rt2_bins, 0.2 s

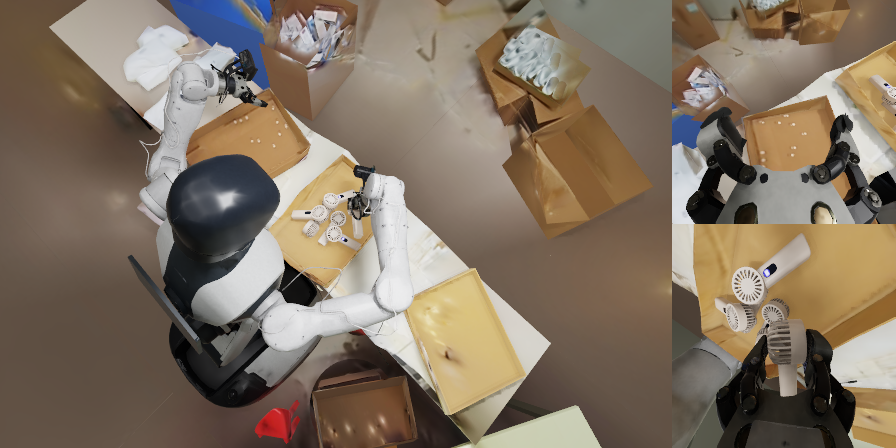R 430 -71 143, -15 28 -95, 65 -70 -31, 48. L 459 440 279, 77 -32 -56, -39 -92 -1, 120. Camera 72 -350 1423, 20 21 -96, 73 -68 0

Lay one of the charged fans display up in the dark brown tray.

0 128 128 130 128 127 128 192 128 128 128 128 128 128 0
